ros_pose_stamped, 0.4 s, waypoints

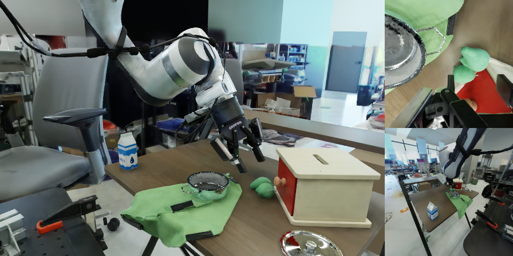R 698 51 70, 21 -45 -87, 96 -7 26, 57. Camera 254 -325 309, 56 78 -26, 81 -58 0
pose: {position: {x: 0.6984, y: 0.0510, z: 0.0696}, orientation: {x: 0.727, y: 0.637, z: -0.074, w: 0.247}}
gripper: {position: 0.0566}

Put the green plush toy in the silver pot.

pose: {position: {x: 0.7075, y: 0.0365, z: 0.0388}, orientation: {x: 0.725, y: 0.640, z: -0.072, w: 0.246}}
gripper: {position: 0.0562}
